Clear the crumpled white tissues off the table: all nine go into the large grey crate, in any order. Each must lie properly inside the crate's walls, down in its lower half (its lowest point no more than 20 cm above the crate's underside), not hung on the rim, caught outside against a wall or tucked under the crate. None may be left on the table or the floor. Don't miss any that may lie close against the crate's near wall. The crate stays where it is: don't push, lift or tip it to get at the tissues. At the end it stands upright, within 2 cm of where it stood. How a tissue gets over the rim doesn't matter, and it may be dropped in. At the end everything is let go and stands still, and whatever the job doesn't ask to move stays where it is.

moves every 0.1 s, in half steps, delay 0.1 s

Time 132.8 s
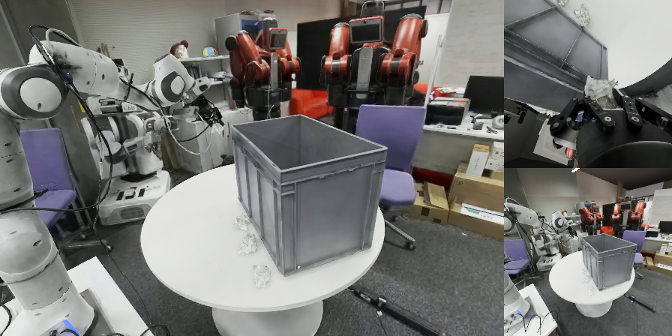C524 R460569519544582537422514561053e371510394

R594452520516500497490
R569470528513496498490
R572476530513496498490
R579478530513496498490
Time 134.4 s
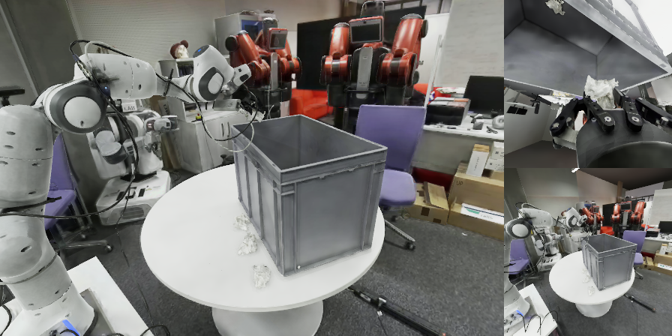C524 R504559517552573544428509569053e389520403

R528498524504492499490
R527500521504492499490
R525500521504492499490
R523502520504492501490
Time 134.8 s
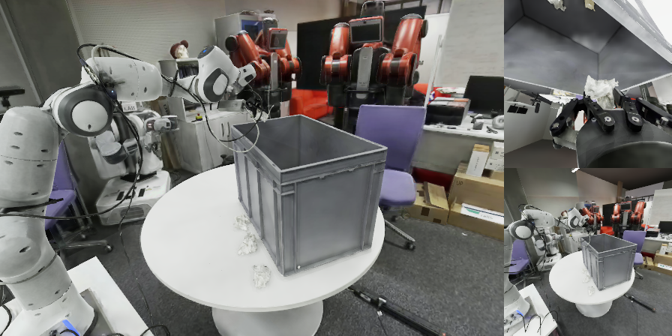C524 R508559517552572545428508569053e392523404

R523502520504492501490
R519500521504492501490
R512500523502492501490
R505498523502492501490
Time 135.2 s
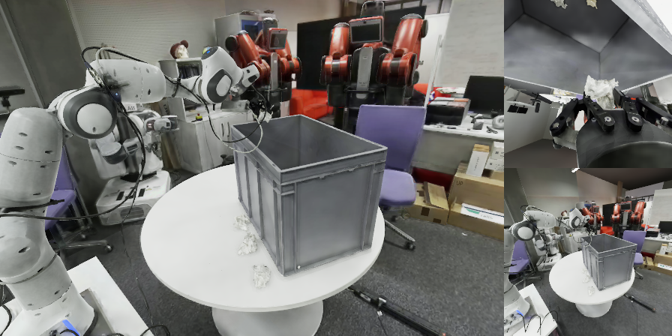C524 R511560517552572545428508569053e394524405

R501498521502492501490
R500498521502492501490
R500498521502492501490
R500500519502494501490
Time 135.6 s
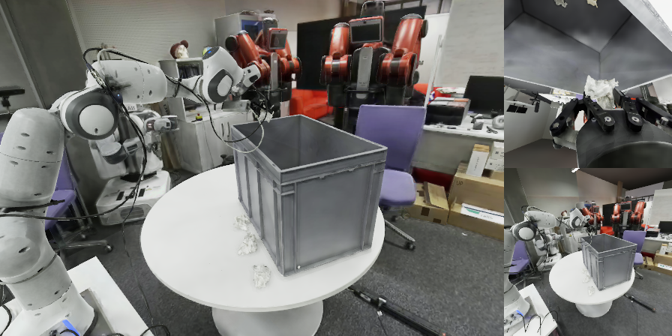C524 R512560518552572546428508569053e395525405

R499500515
R499500510
R498500506
hold
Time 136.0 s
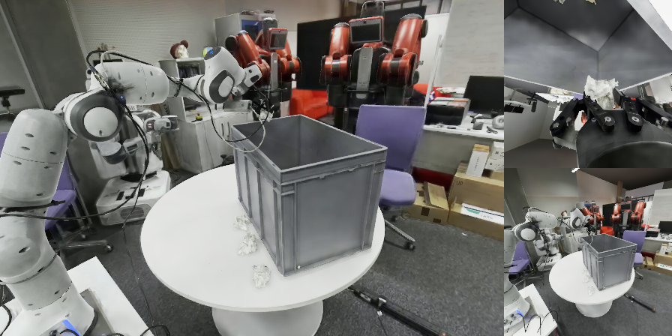C524 R512560520551572548426508567053e395526406

hold
hold
R499500496
R499500496
R499500496
R499500496
R499500496
R499500496
R499500496
R499500496
R499500496
R499500496
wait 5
R497500497500500500534
R495500496500500500534
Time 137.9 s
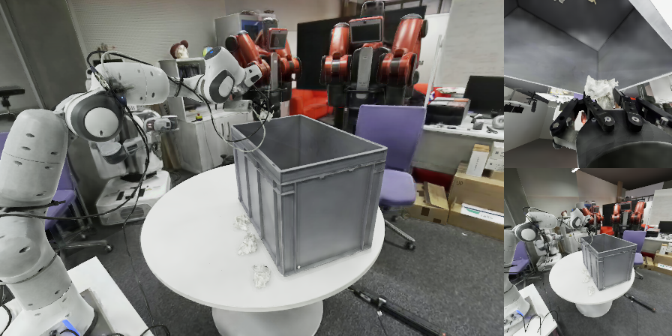C524 R512560520551572548426508567053e396527406

R492500493500500500534
R488500492500500500525
R475500479500500500511
R464500469
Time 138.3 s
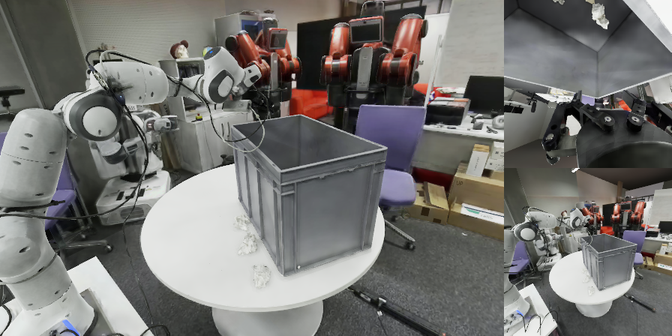C524 R511560519550572548426508567087e395525406

R446502453501502503500
R433504441
R429506435499504504500
R424510429498504506500
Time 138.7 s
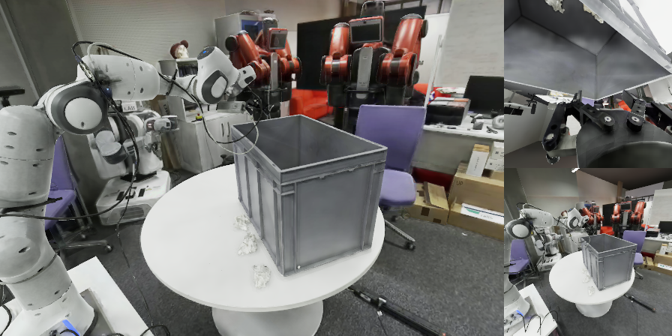C524 R505560514549573547426507567086e389520401

R422514429500506506500
R423516427500508506500
R442512445501508504500
R444516446500508506500
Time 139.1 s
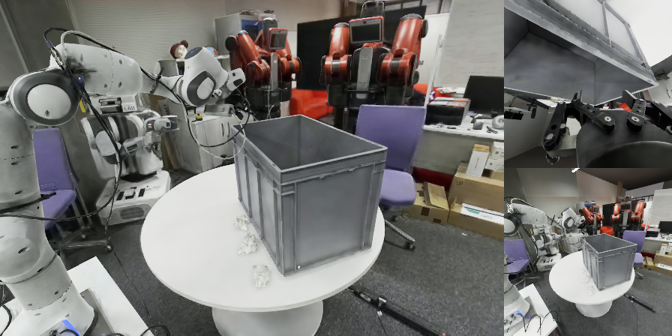C524 R494562504547576544427506568086e380512393

R444520444502510507500
R440526439501510509500
R455516452500508506500
R455520450500510506500
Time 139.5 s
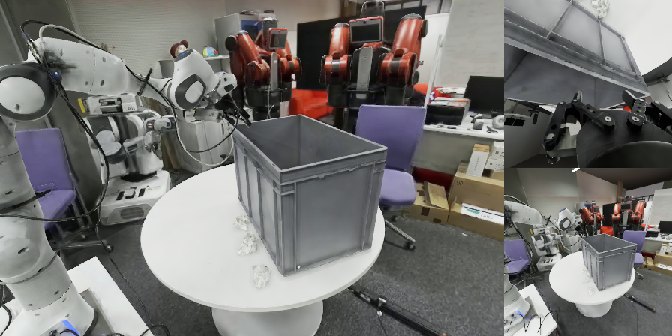C524 R486566496545579542428504570086e373508387

R454524447500512506500
R450534442499512508500
R460524455500510506500
R462530454500510506500
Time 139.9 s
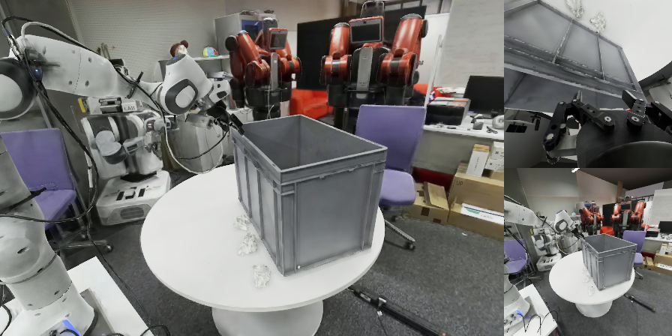C524 R479572488542582538431502572086e367506383

R465536453499512508500
R465548447499514510500
R475534460500510506500
R477538461500512506500
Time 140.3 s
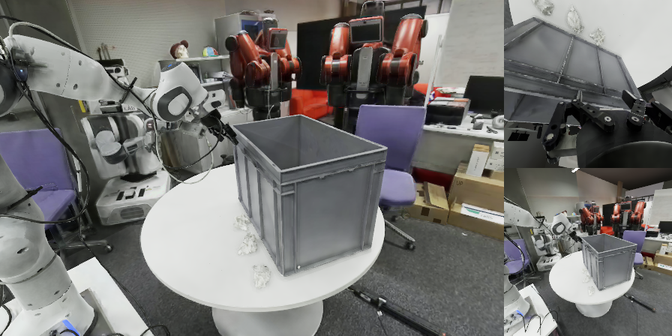C524 R473579480539585534433500575086e363505379

R481544462498512508500
R482556458498514508500
R489540469498510506500
R495544471498512506500
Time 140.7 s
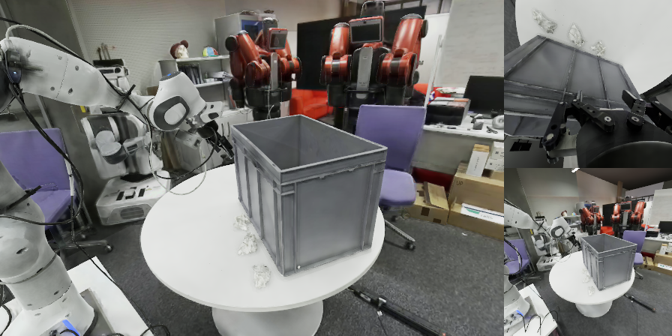C524 R469589473535589530437499577086e361504378

R498548472498512506500
R500560468498514506500
R504544480499512504500
R511552485499512504500
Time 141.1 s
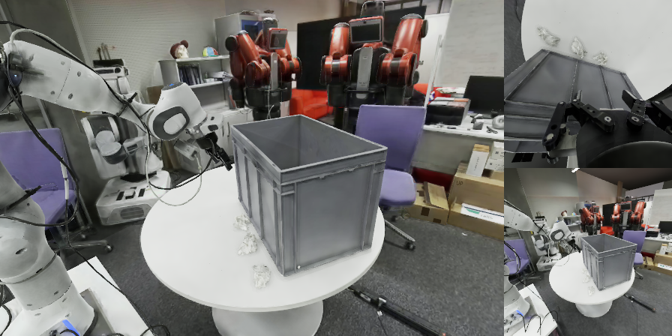C524 R467598467532591526440498580086e362504377

R518560489499512504500
R523574487496514505500
R527560496497512503500
R530566497497512503500
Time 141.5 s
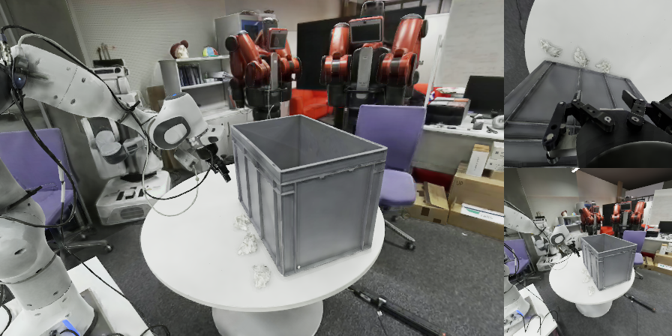C524 R466607462528593522445497583086e363504378

R533572496497512503500
R535582490494512504500
R533564496496510501500
R535568497496510501500
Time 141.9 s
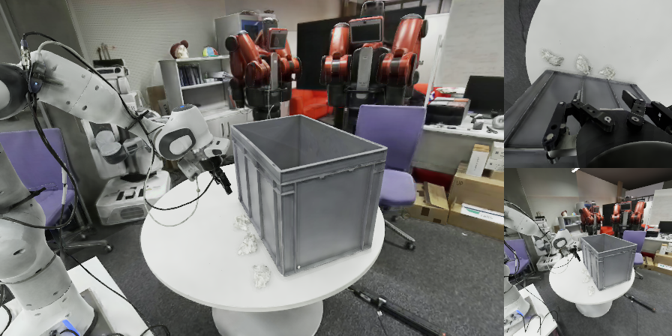C524 R466618459524595518449497586086e368506381

R533572496494510500500
R534584492493510502500
R532566498494508498500
R534572498496508499500
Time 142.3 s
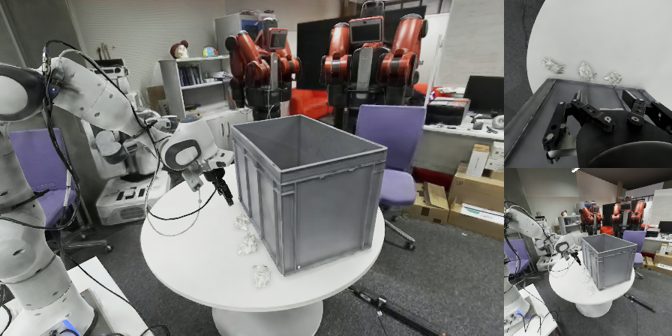C524 R467629455521597514453497588086e374507384

R535576497496508501500
R535586495494510500500
R535568501494508498500
R537572503496506499500
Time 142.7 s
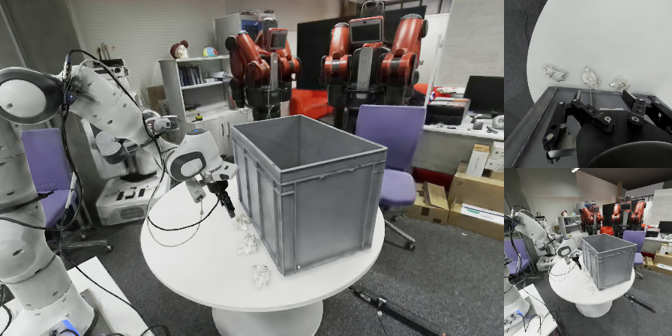C524 R468640452518598510456499590086e379510388

R538578506496506499500
R541582505496506499500
R541570509497506497500
R542566514497504497500
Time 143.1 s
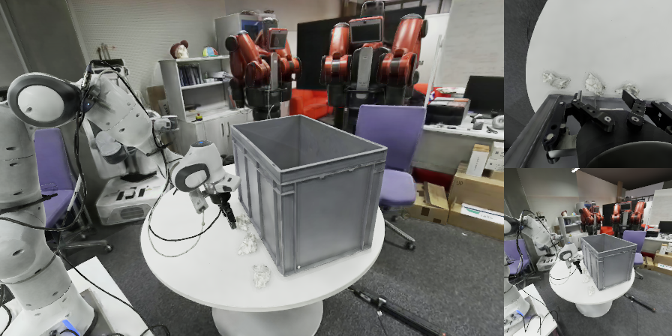C524 R468650449516598507459500591086e385513391

R542558520497504495500
R539552521
R537546522
R535540522
